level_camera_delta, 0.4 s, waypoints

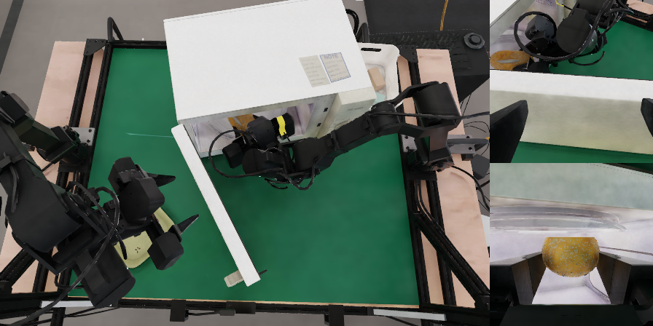R -3 791 381, -49 35 80, -85 -1 -52, 53. L -116 593 141, 68 58 44, 55 -1 -84, 79. Camera 886, -1 94 33, 100 1 0

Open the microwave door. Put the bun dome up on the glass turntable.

R488511525501500500498 L500500500500500500501
